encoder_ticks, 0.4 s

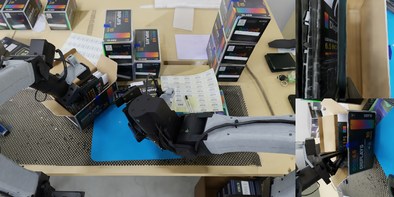R joints 71 90 56 2 28 100, 221 86 186, 69 56 -46, -29 -36 -88, 97. L joints 1 86 56 -42 22 34, 313 250 94, 28 -37 -89, -62 -77 12, 8. Camera -129 24 731, 57 0 -82, 2 -100 1
2855,3068,2684,2076,2364,3187,97,2054,3028,2680,1571,2294,2438,8

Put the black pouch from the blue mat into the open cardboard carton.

2855,3068,2684,2076,2364,3187,98,2053,3026,2655,1599,2300,2439,2
